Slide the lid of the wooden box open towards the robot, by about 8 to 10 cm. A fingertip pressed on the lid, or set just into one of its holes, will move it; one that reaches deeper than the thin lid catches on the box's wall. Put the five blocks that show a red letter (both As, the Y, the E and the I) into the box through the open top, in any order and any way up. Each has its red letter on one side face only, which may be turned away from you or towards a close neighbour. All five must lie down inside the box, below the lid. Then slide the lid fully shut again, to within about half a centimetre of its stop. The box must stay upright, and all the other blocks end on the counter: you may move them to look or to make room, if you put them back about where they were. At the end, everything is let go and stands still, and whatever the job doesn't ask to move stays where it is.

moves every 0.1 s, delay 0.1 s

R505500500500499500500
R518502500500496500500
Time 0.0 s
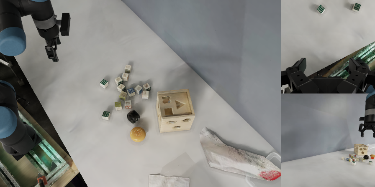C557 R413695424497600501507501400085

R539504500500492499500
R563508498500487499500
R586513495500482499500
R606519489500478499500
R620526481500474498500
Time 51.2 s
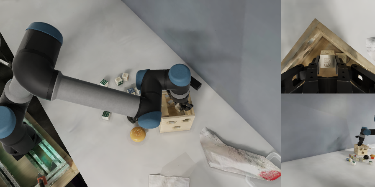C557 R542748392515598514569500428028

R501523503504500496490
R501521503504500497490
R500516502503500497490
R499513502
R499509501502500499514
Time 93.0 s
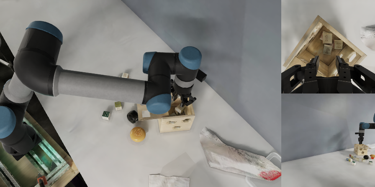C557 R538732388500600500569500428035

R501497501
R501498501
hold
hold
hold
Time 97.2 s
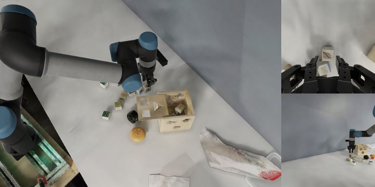C557 R505756430500600500552500415035

R500497500
R501497500
R501497500
R501497500
R501497500
R501497500
R501504500500500499505
R501510500500500499505
R501516500500500500505
R500522500500500500505
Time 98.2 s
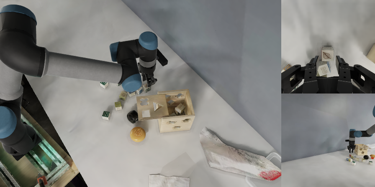C557 R506756430501600500552500415039

R499525499
R499525499
R498524499
R498520499
R498516499
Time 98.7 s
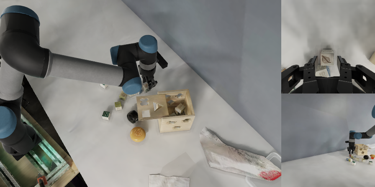C557 R506762430501600500552500415040

R498512499
R497509499
R497507499500500501472
R497505499500500501472
R498503499500500501472
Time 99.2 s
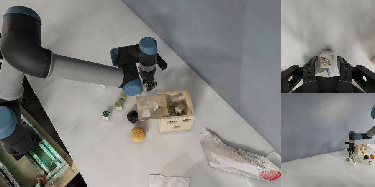C557 R506764430501600500552500415039

R499502500
R499500500500500501484
R499500500500500501484
R499494500500500501484
R499488500
R500482500
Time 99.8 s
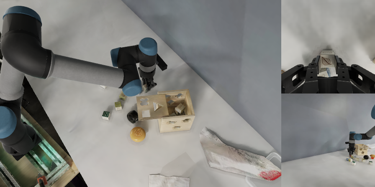C557 R505764430500600500552500415028

R500477500
R501472500
R502470501
R502468501
R503468501
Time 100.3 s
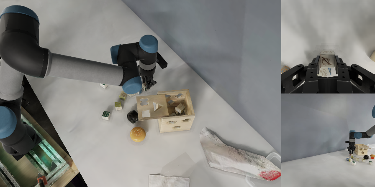C557 R505759429498600500552501415028

R502472501
R502471501
R502471501
R502470501
R502468501
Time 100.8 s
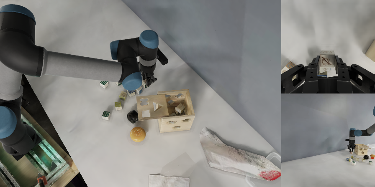C557 R505752429498600500552501415028

R502468501
R502467501
R502467501
R502467501
R502471501
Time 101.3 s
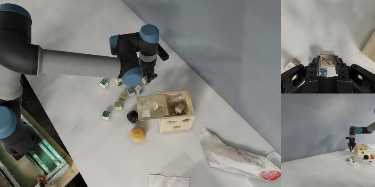C557 R505745430498600500552501415028

R502471501
R502471501
R502469501
R501468501
R501467501
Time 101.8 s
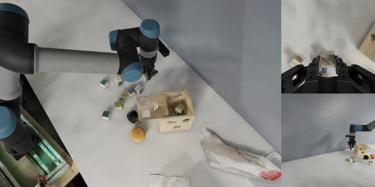C557 R505738430498600500552501415028

R501467501
R501467501
R501467501
R501471501
R501475501
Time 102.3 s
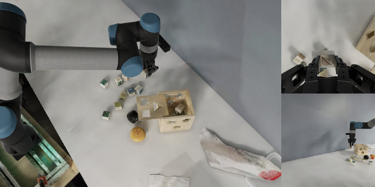C557 R505731430498600500552501415028

R501478501
R501483501
R501486501
R501489500
R501490500
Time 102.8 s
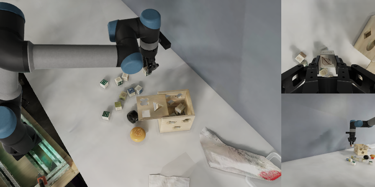C557 R505728430498600500552501415028

R501491500
R500492501
R500494501
R500496500
hold
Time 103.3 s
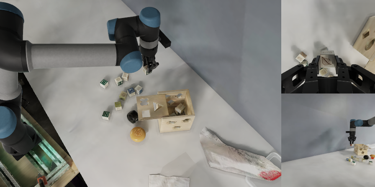C557 R505726430499600500552500415028

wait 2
R500502500
R500502500
R500502500
R500502500
R500502500
R500502500
R500502500
R509502493500499500490
R530501473500496500490
R558500443500491500490
R583500412500487500490
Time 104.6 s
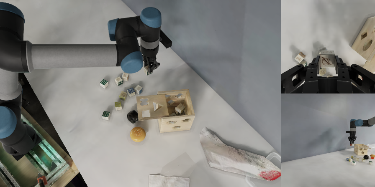C557 R509725426500600500554500416028

R572500422500489500490
R577501406500487500490
R571502403500488500490
R560502412500489500490
R542502434500492500490
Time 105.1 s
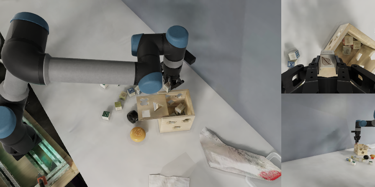C557 R532726399500600500564500423028

R526501457500495500490
R513501476
R507501488
R503501494
R502500497
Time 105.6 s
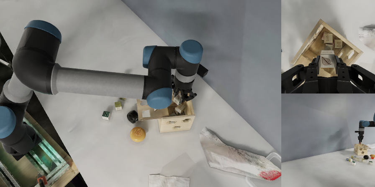C557 R538726389500600500567500426028

hold
hold
hold
hold
hold
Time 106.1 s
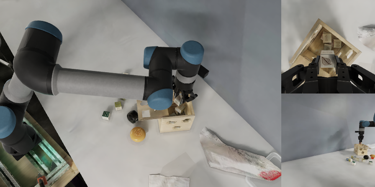C557 R539726388500600500568500426028

R499506501
R499512500499500501490
R498518500
R498523500498500502490
R497525500498500502490
R497527500497500502490
R497527500498500502490
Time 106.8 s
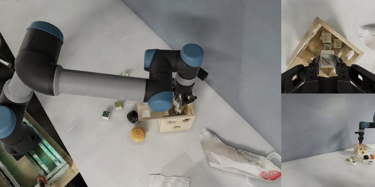C557 R539731388499600499568500426028

R497527500498500502490
R497523501
R497523501498500502490
R497524501498500502490
R497523501498500503490
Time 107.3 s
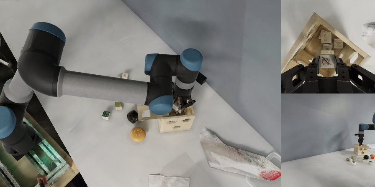C557 R538738388497600497568500426028

R497525501498500503490
R497525501498500503490
R497526501
R497527501
R497527500498500502490
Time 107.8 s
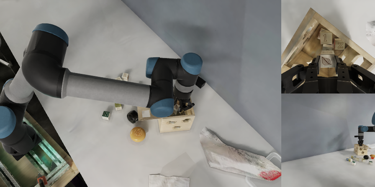C557 R538744387495600495567500426028

R497527500
R497525501498500502490
R497523501
R497518501
R497513501
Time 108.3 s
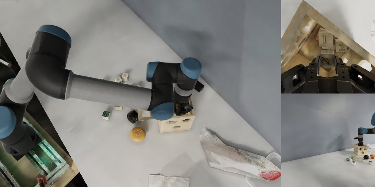C557 R538751387493600493567500426028

R497509502499500501514
R498506502499500501507
R498505502499500501507
R498504502500500501507
R498502501
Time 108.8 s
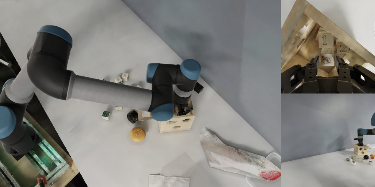C557 R537753387492599493567500426035

R499501501
R500494501
R501488501501500499500
R501482501
R502476501502500498500
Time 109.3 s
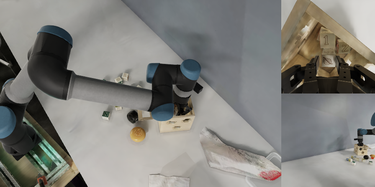C557 R537753387491599493567501426035

R503471501502500497500
R504468500502500496500
R504467500502500496500
R505470499502500496500
R505469499502500496500
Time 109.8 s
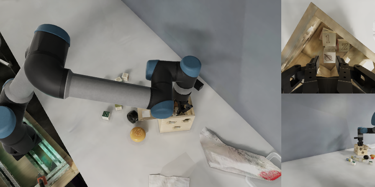C557 R537747388493600495567501426035

R505469499502500496500
R505467499503500496500
R505466499503500495500
R505466500503500495500
R505466500503500495500
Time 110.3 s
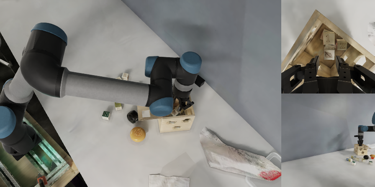C557 R537741389496600497567501426035

R505467500503500495500
R504473499502500496500
R504479498502500497500
R503484498
R503487497
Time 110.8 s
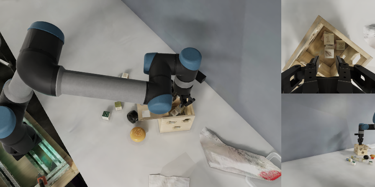C557 R538735389498600500567501426035

R503489497
R503489497
R502490497
R502493498
R501496499
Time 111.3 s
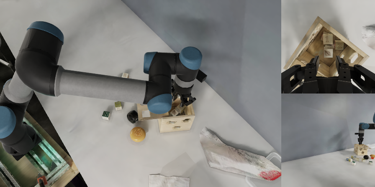C557 R538733389499600500567501426035

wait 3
R499502501
R499502501
R500502501
R500502501
R500502500
R499502500
R499502500
R495501500500502500500
R481498497500508500500
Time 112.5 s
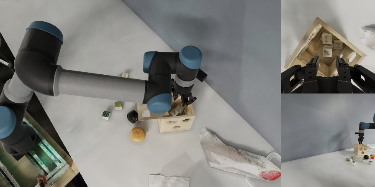C557 R539732389500600500567500426035

R461495494500516500500
R438492490500525500500
R415492487500533500500
R398495486500538500500
R388500487500541500500
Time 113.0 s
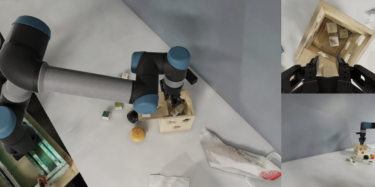C557 R523731387500600500549500413035

R387506489500540500500
R397510491500536500500
R419510493500528500500
R445508495500519500500
R468505497500511500500
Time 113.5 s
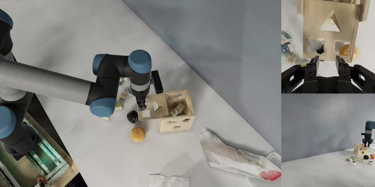C557 R493733384500600500515500401035

R483502498500506500500
R492501498
R496500498
R498499498
hold
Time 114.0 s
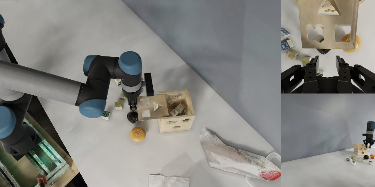C557 R489734384499600500510500401035

hold
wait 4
R501506501
R502512501
R502516501
R505517501
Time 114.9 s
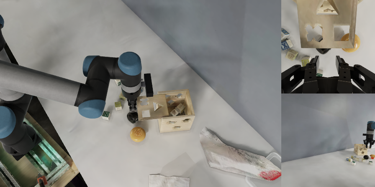C557 R489734384500600500510500400035

R508516501
R513512502
R518509503
R521505504
R524503504
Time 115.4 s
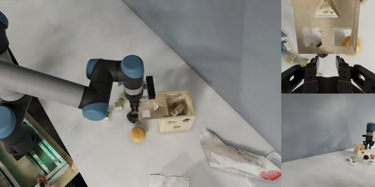C557 R492738384500600500510500400035

R525502504
R526502504
R526501504
R527501504
R523501504
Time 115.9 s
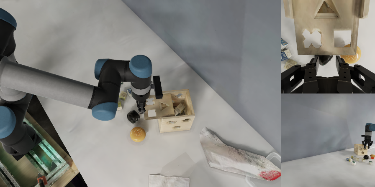C557 R499738384500600500510500400035

R523501504
R523501504
R524501504
R525501505
R525501505
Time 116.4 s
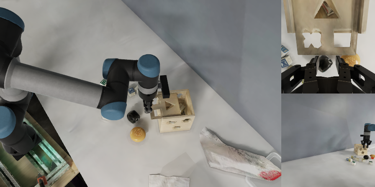C557 R506738385500600500510500400035

R526501505
R526501505
R522501504
R520502504
R518502504
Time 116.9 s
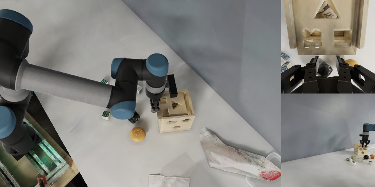C557 R512738386500600500510500400035

R514502503
R511502503
R507501502
R505501502
R500496502
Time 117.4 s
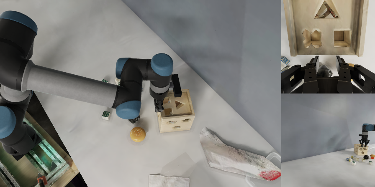C557 R515738386500600500510500400035

R496492502
R495486501
R496480501
R498480501
R500478501499500499540
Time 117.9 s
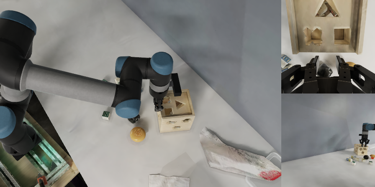C557 R514735386499600500510500400035

R501477501499500499540
R502475501500500499540
R502473501500500499540
R503473501500500499536
R503472501500500499521
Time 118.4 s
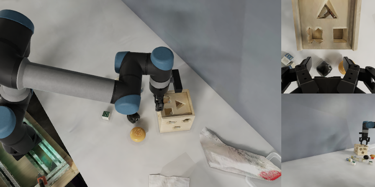C557 R515729386499600500510500400075

R503472501500500499510
R503472502500500499510
R502476502
R502482502
R501488501
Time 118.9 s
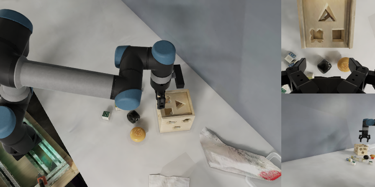C557 R516722386500600500509500400085

R501492501
R500495501
R500496501
R500496501
R500497501
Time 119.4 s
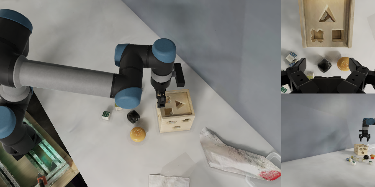C557 R516721386500600500509500400085

R500497501
hold
hold
hold
hold
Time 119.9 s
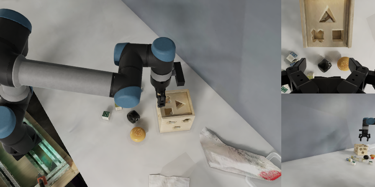C557 R516720386500600500510500400085

hold
hold
hold
hold
hold
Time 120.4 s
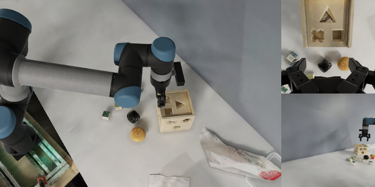C557 R516720386500600500510500400085

hold
hold
hold
hold
hold
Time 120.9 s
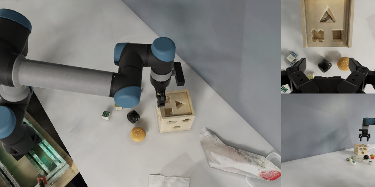C557 R516720386500600500510500400085

done
